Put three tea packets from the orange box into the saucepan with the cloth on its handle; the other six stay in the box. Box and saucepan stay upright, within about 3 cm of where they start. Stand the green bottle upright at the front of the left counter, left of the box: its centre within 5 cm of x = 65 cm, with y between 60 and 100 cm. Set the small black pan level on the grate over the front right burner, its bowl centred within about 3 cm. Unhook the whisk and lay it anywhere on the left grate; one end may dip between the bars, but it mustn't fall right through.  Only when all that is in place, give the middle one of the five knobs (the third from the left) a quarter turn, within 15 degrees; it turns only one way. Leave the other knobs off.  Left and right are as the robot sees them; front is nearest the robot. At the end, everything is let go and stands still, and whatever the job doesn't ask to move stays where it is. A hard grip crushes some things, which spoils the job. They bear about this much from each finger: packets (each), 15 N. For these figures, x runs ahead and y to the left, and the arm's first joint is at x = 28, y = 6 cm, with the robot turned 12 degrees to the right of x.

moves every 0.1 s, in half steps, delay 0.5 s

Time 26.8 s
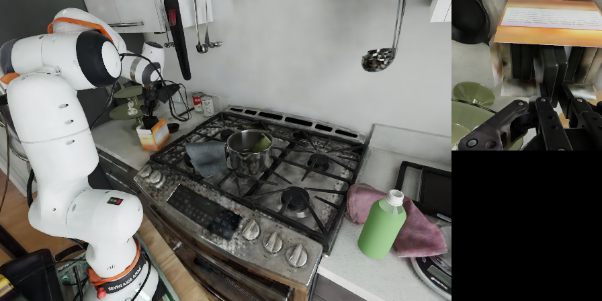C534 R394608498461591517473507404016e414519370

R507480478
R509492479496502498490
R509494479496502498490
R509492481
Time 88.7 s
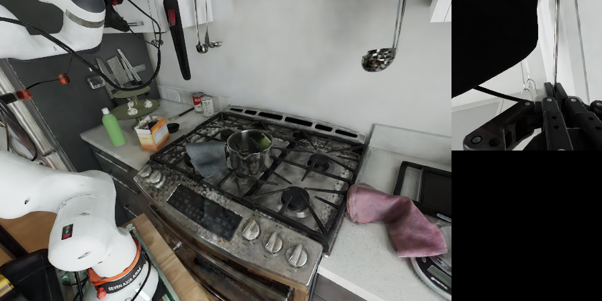C534 R432490498557510582422476557006e373521340

hold
R499516492494500500494
R497534486490498501494
R488572473478496499494
R483608459470494500494
R480644443460492501494
R480666431454492501494
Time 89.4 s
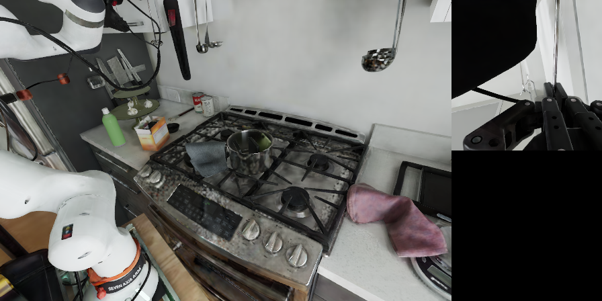C534 R431490498557511581422477558006e373520339

R487680427452490503494
R493684422450490505494
R507684421453492513494
R517682423453492521494
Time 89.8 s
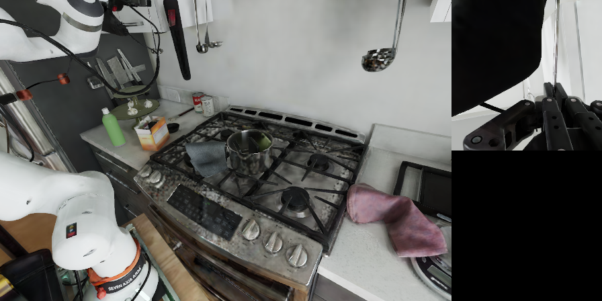C534 R430499496556519581421484559006e374520336

R529680428456494527494
R538680435456494531494
R547680445456494533494
R553680453454494535494
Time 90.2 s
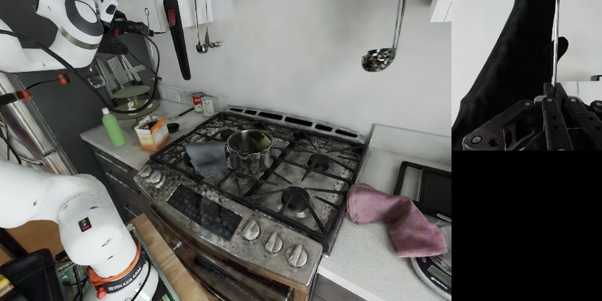C534 R427527487551543574418499557006e378519326

R562676460454496535494
R568672466454498535494
R574670473454498537494
R579666479454500537494
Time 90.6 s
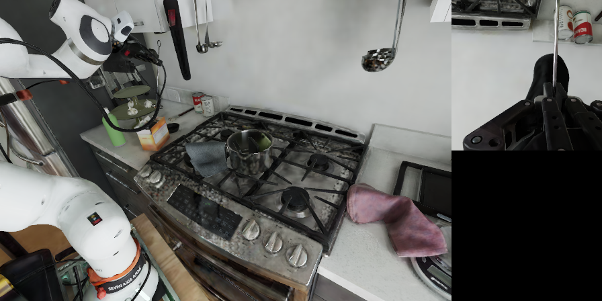C534 R433553478543565562417502556006e385516323

R581660489452502539494
R582656499452504539494
R585654511451508541494
R591654518449510541494
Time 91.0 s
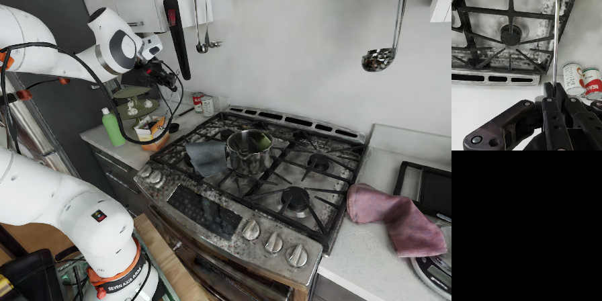C534 R444578472531584544417502555006e395513329

R588648522451512541494
R582642525452512539494
R560626524468510528494
R542610523481506517494
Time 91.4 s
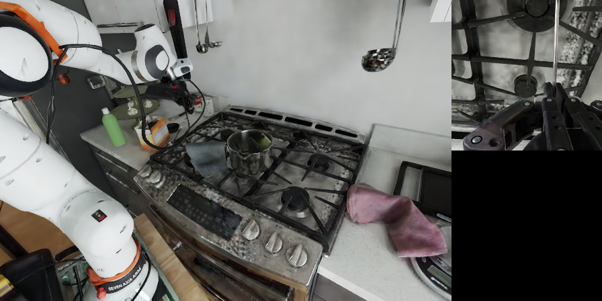C534 R456602468516597520417502556006e409513345

R519584517490504507494
R506560506494502500494
R504538502
R506530502
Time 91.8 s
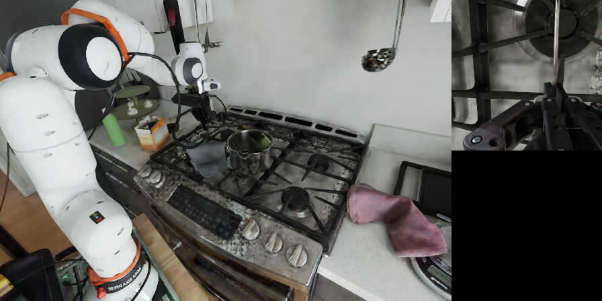C534 R467621469499600499420500559006e424517362

R506520502500502494494
R506516502502502494494
R506514502502502494494
R506512500502502494494
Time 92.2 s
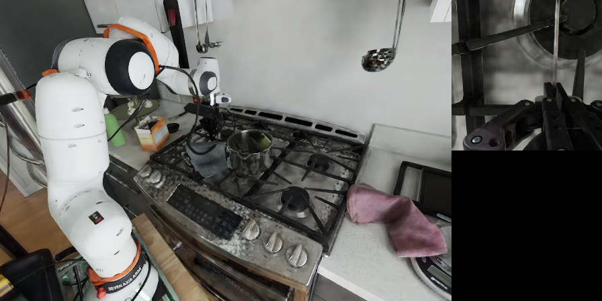C534 R470635471492599492421498561006e433524373

R506512500502502494494
R506512500500502494494
R504512498500502494494
R502510496500502494494
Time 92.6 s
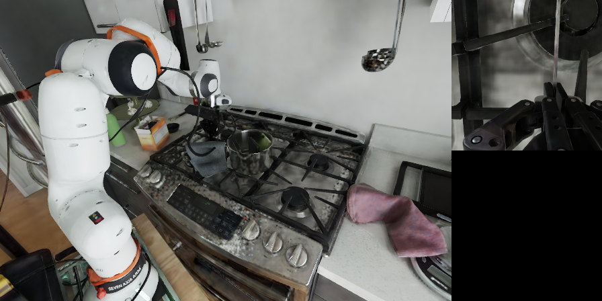C534 R470636471491599492421498561006e434524374

R502506494
R500502494
R500498494
R500496494
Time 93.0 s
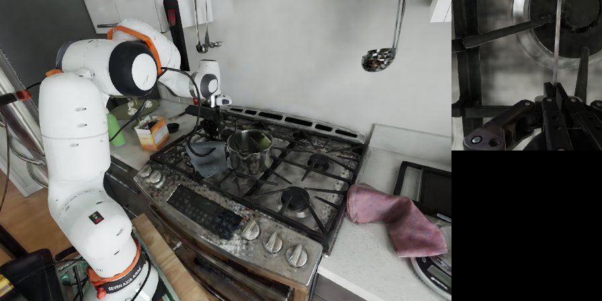C534 R470637472492599492420499560006e434524374

R500496494
R498496494
R498496494
R498496494
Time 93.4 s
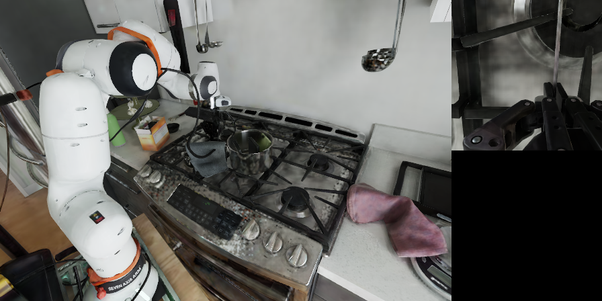C534 R471638472494600493421500561006e434525374

R498496496
R500496498
hold
R500496502
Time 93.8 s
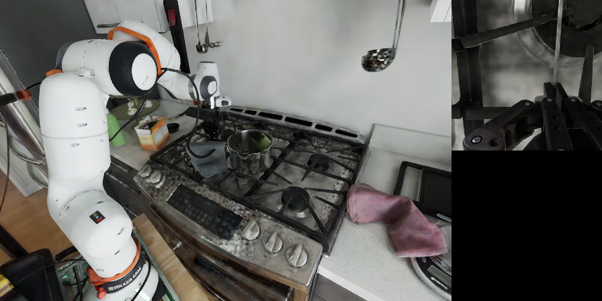C534 R471638471494600493421500561006e434524374

R500496502
hold
hold
hold
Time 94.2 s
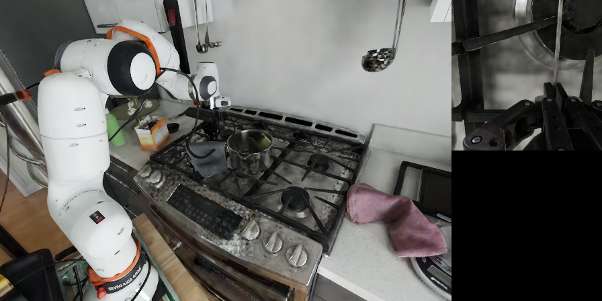C534 R471638471495600492421500561006e433524374

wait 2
R500500502500500502530
R500502502500500502530
R500502502500500502529
R500502502500500502520
R500482502500500502511
R502462504
R495434508500500502488
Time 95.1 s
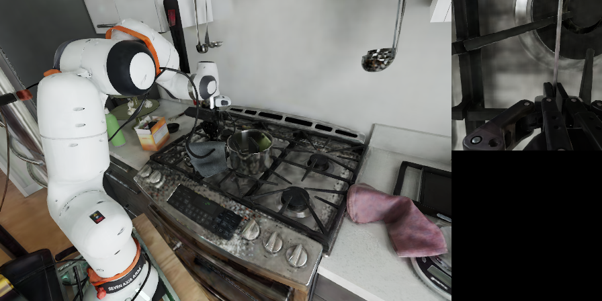C534 R471638471495600493421500561011e433524374

R487414513498500502488
R469420520512490503490
R452434529524480504500
R428458535536470506500
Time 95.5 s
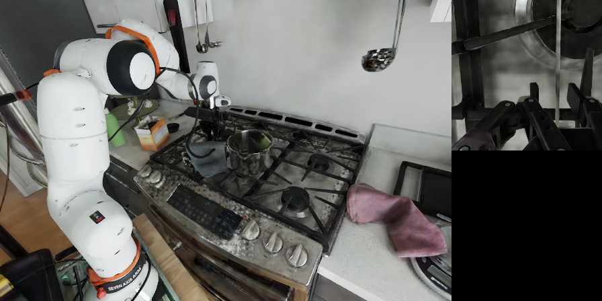C534 R471637471495600493421500561036e433524373

R414476538545462507500
R418492531542464505500
R427500523538468504500
R434506526536472504500
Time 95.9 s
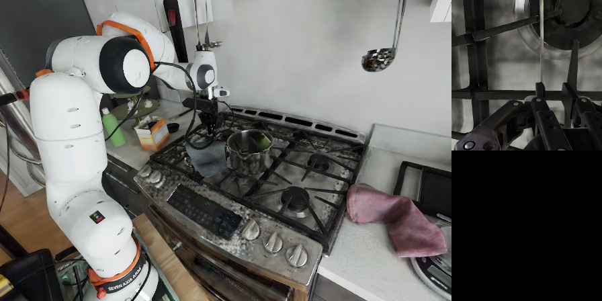C534 R470626474496600495420499560023e431522371

R436508534536474506500
R418518561547470507500
R403526586555464509500
R395538611551464509500
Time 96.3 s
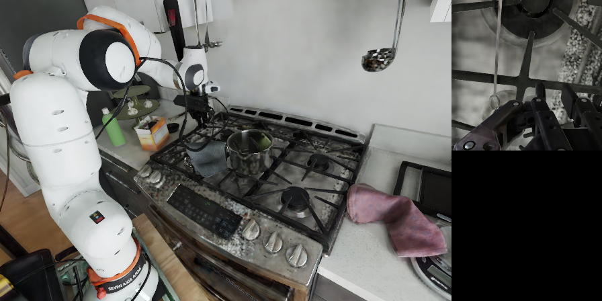C534 R458622481492599514411486544023e426518366

R396550629543464509500
R409558642533468510500
R420558653527472512500
R437550648523478513500
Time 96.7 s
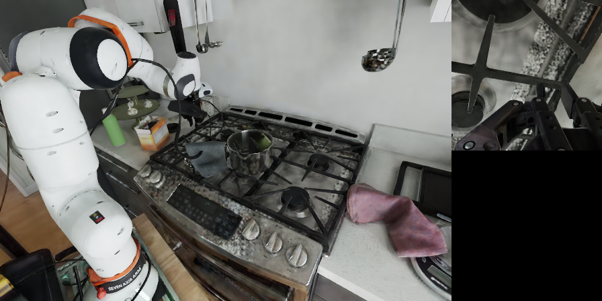C534 R447622489485593532407476527023e423517365

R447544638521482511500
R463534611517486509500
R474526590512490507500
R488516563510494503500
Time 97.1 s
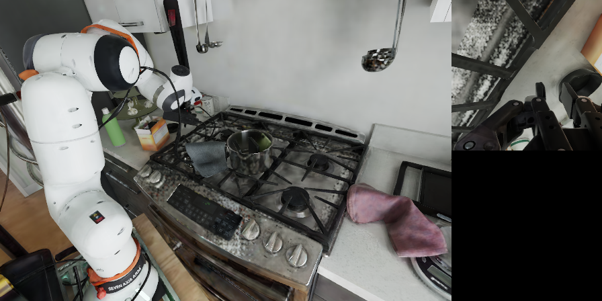C534 R430627504475585546405469505023e426521372

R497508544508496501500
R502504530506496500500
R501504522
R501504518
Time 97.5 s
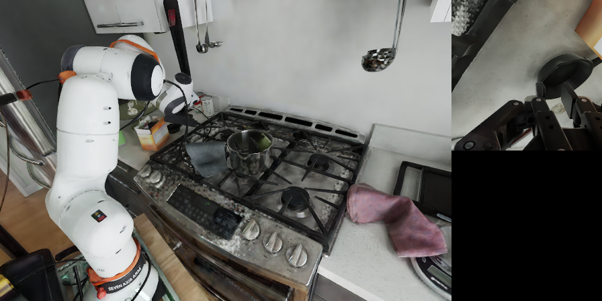C534 R421633520467580549407465494023e432530384

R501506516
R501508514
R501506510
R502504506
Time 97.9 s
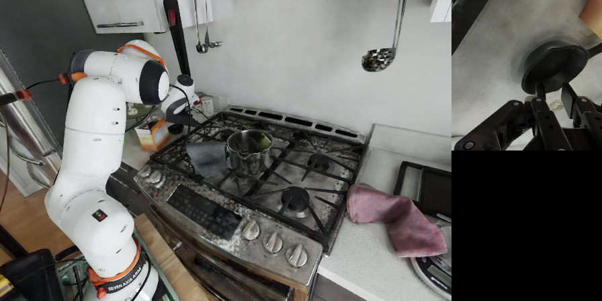C534 R420634524465579551407464492023e434534388

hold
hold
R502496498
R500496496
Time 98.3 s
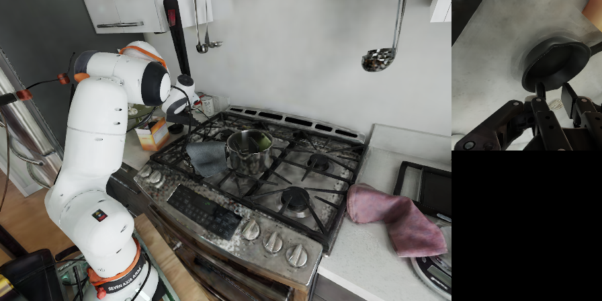C534 R420635526464578551407464490023e434535388

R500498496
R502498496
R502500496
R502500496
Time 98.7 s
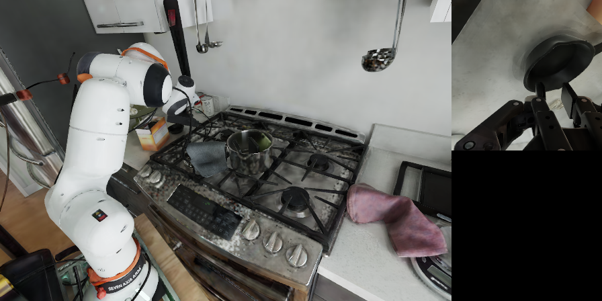C534 R420635527464578552407464490023e435536389

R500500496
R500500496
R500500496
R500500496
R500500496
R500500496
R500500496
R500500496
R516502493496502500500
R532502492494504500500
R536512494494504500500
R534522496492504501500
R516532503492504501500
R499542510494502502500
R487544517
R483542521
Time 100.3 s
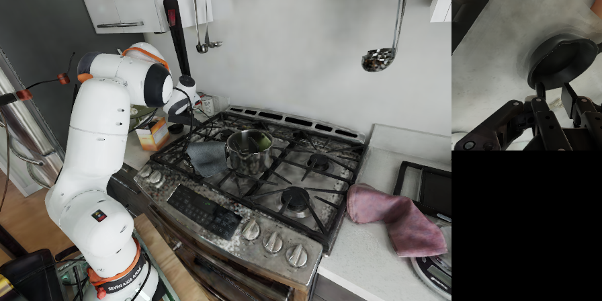C534 R422635526465578552407465491024e435536389

R487530523
R496518524
R500510524500504500476
R502506524500504500476
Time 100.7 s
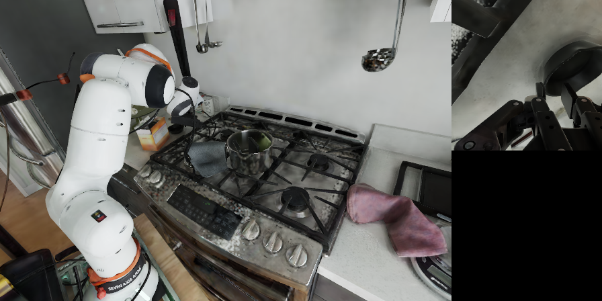C534 R425639525465580550407465492024e436537389

R502506524500504500478
R500508524500504500488
R499512518500502500493
R501512512500502500493
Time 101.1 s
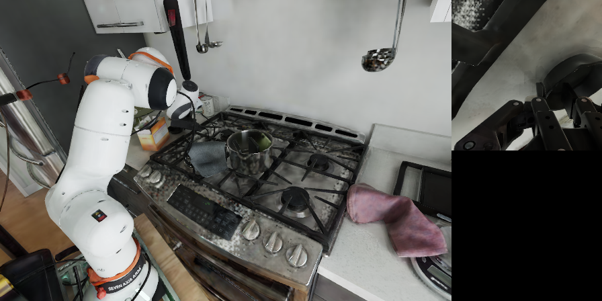C534 R423642525465580549407464492022e437538391

R504500508500508500493
R508488505500514500493
R512476499500524500493
R512462493500534500493
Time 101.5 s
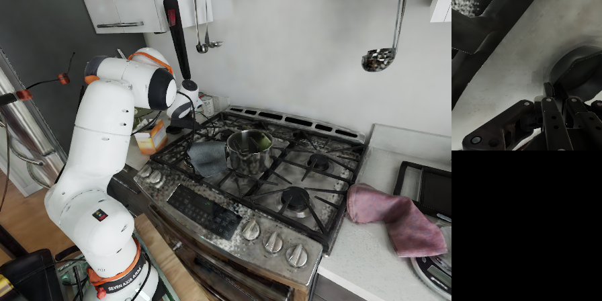C534 R423642527465580549407464493007e436539392

R511454483500536500493
R508448473500536500493
R508450467500530498493
R508456467500526498493
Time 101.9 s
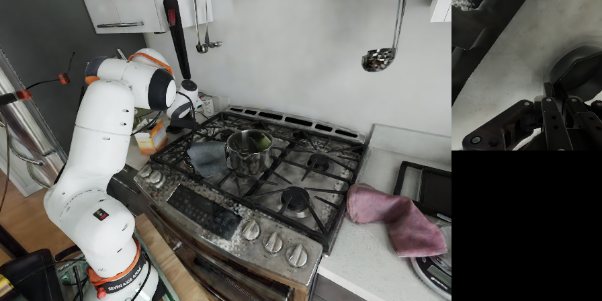C534 R424642528468580551407464497007e435539392

R508466469500518500493
R506474474500512500493
R504478476500506500493
R505480480
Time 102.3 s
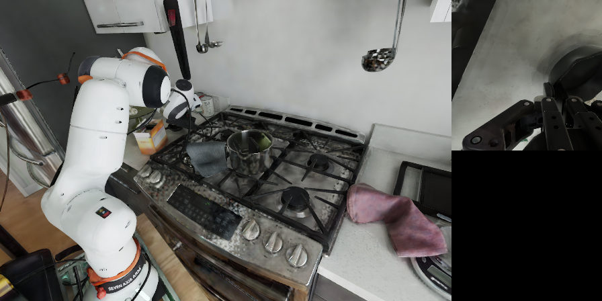C534 R425639529475579555407464511007e432537392

R503480482
R501480484
R499484488
R499490492
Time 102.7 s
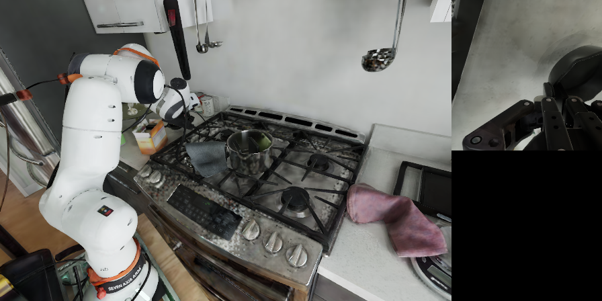C534 R426637528480580557408464517007e429534390

hold
hold
R500506504
R500504504
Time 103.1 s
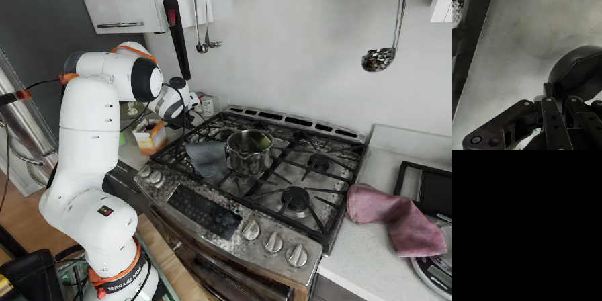C534 R426635526481580557408464519007e428533389

R500504506
R500502506
R500502506
R500502506
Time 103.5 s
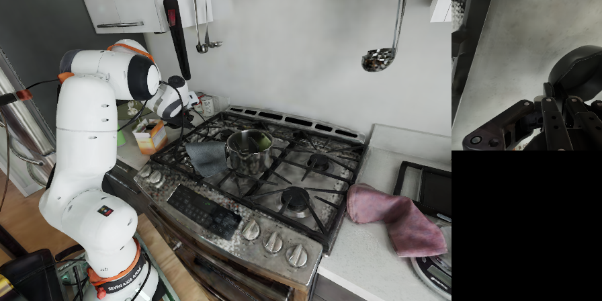C534 R426634525481580557409464519007e428532387

R500502506
R500502506
R500502506
R500502506
R500502506
R500500506
R500500506
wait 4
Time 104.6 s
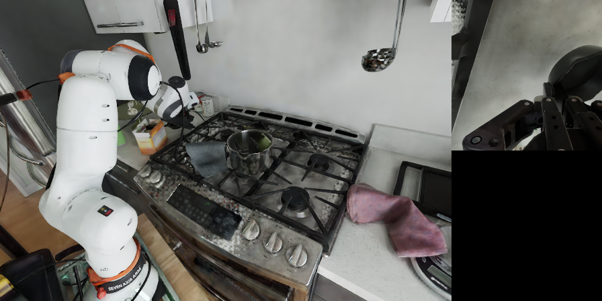C534 R426635525481580557409464519007e428532387

hold
R514490493500504500493
R531482486502508500493
R572462471506516498493
